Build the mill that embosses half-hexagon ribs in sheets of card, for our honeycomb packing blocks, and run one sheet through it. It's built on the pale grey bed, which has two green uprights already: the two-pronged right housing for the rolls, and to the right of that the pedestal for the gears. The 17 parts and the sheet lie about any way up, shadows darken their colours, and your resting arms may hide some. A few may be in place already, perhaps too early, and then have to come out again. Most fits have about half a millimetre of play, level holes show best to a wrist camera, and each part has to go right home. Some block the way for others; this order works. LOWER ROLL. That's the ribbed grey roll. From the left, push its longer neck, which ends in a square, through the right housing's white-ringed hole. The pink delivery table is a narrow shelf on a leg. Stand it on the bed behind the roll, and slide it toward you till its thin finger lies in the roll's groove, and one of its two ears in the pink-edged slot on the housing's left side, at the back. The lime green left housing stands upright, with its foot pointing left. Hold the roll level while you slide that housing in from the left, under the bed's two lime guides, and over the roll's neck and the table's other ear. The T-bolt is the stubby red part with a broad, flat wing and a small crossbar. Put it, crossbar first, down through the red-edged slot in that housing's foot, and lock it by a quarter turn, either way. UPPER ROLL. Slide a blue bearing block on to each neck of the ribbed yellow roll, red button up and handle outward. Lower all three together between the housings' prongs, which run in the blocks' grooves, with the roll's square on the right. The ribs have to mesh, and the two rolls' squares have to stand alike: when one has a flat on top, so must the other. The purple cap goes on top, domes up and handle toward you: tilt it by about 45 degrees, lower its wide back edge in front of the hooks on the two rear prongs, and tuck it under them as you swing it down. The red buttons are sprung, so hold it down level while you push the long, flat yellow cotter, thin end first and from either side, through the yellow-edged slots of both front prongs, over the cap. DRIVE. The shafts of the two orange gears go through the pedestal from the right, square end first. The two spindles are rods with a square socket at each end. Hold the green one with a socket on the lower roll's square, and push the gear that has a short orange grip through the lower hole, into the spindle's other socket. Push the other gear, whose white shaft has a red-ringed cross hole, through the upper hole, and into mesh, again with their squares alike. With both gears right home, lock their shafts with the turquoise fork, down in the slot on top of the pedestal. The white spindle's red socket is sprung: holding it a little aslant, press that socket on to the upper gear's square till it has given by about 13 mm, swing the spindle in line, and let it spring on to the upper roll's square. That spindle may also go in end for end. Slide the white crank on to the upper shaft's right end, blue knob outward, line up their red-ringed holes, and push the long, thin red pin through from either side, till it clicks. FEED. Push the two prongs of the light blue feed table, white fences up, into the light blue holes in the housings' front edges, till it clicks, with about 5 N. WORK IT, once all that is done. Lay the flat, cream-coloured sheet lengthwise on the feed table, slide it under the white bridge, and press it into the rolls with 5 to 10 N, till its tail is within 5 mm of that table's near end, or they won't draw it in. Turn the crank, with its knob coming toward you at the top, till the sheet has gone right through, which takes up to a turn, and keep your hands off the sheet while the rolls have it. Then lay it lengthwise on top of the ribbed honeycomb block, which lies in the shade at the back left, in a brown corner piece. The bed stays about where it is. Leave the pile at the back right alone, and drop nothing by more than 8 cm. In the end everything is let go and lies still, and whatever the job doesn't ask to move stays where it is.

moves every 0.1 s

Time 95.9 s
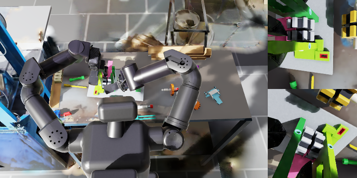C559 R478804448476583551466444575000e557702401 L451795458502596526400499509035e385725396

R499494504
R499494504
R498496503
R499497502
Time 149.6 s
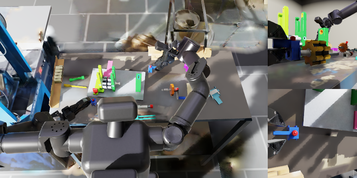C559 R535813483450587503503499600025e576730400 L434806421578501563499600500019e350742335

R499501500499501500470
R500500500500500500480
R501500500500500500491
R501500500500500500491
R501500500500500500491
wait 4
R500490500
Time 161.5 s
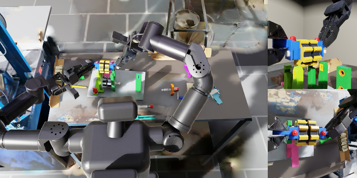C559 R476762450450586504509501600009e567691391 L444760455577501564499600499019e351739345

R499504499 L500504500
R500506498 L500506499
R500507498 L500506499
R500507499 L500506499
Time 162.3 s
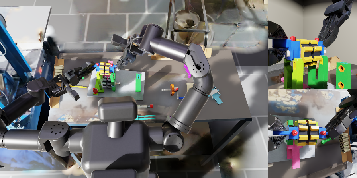C559 R476766449450586504509501600009e568693392 L444765455577501564499600499019e351739346

R500507499 L500507500
R500507499 L500506500
R500507500 L500506500
R500507500 L500507500
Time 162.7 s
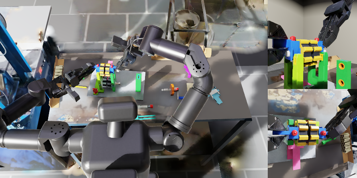C559 R476769449450586504509501600009e568694392 L444767455577501564499600499019e351740347

R500507499 L500507500
R500507499 L500507499
R500507499 L500507499
R500507499 L500506500
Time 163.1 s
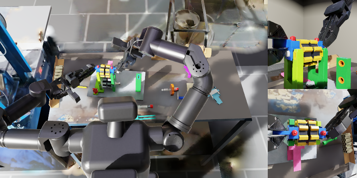C559 R476772449450586504509501600009e568696393 L444770455577501564499600499019e351741347

R500507499 L500506500
R500508499 L500507499
R501507499 L501507499
R500507499 L500507500
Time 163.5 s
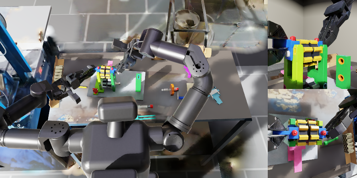C559 R476774449450586504509501600009e569697393 L444772454577501564499600500019e352741348

R500508499 L500508500
R500507499 L500507500
R500507499 L500507500
R500507500 L500507500
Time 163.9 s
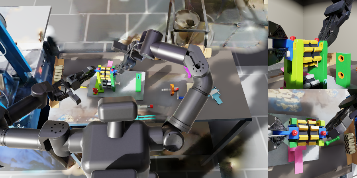C559 R476777449450586504509501600009e569698394 L444775454577501564499600499019e352742349

R500507500 L500506500
R500507500 L500507500
R500507500 L500507500
R500507500 L500507500
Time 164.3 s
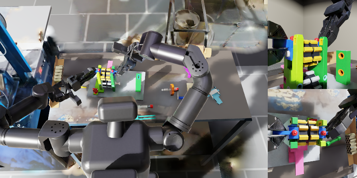C559 R476780449450586504509501600009e569699395 L444778454577501564499600499019e352743349

R500507500 L500507500
R500507500 L500507500
R500507500 L500506500
R500507500 L500507500
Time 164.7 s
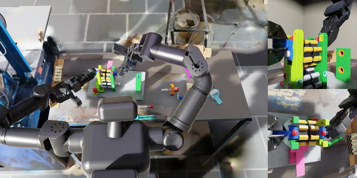C559 R476782449450586504509501600009e569700395 L444780454577501564499600499019e352743350

R500507500 L500507500
R500507500 L500507500
R500506500 L500506500
R500506500 L500506500
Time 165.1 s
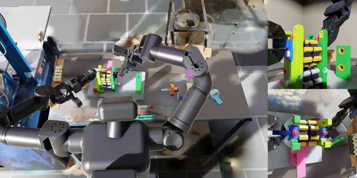C559 R476785449450586504509501600009e569701396 L444783454577501564499600499019e353744351

R500504500 L500503500
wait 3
R500501500
R500500500 L500499500
R500500500500500500520 L500499500500500500520
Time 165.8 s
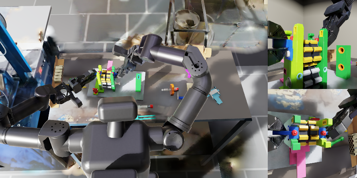C559 R476785449450586504509501600010e569702396 L444783454577501563499600499020e353744351

R500500500500500500520 L500500500500500500520
R501501500500500500518 L499500501500500500517
R503502500500500499507 L498502501500500500507
R502502500 L498504501
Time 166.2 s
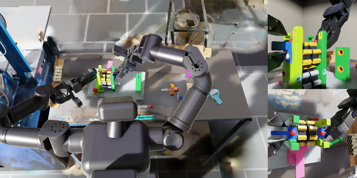C559 R476784449449586504509501600028e569702396 L445782454578499563501600500037e353744351

R502501500 L498504501
L498505500
L498505500
L498505500
L498505500
L498505500
L498505500
L498505500
L498505500
L498505500
L498505500
R505492499 L490505494
R509484499 L483504488
